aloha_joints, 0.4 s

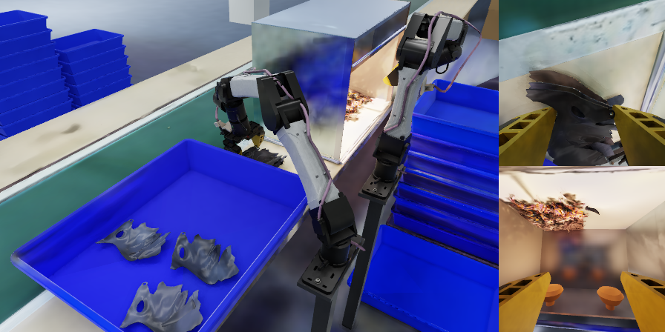R joints -97 94 81 -86 -56 77, 103 -469 230, 83 -2 -55, 0 100 -4, 94. L joints -27 140 122 -71 14 -14, 407 -59 40, -10 -23 -97, -21 -95 24, 74. Camera -174 795 686, 46 -68 -56, -83 -56 -1
[-0.465, 2.444, 2.125, -1.243, 0.249, -0.238, 0.78, -1.699, 1.633, 1.420, -1.501, -0.976, 1.350, 1.00]

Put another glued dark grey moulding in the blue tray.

[-0.464, 2.443, 2.233, -1.353, 0.249, -0.238, 0.70, -1.699, 1.633, 1.420, -1.501, -0.976, 1.350, 1.00]
